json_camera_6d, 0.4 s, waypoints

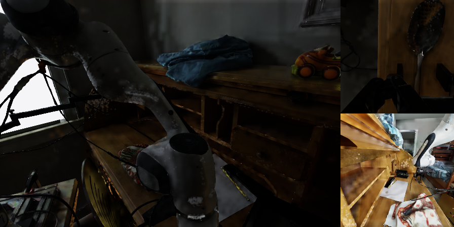R 80 377 398, 13 95 27, 73 -28 62, 47. Camera 521, -7 -92 -39
{"arm": {"position": [0.080, 0.377, 0.398], "rotation": [-0.669, -0.118, 0.734, 0.731, -0.281, 0.621], "gripper": 0.047}}

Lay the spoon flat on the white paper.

{"arm": {"position": [0.076, 0.376, 0.393], "rotation": [-0.674, -0.105, 0.731, 0.722, -0.305, 0.621], "gripper": 0.046}}
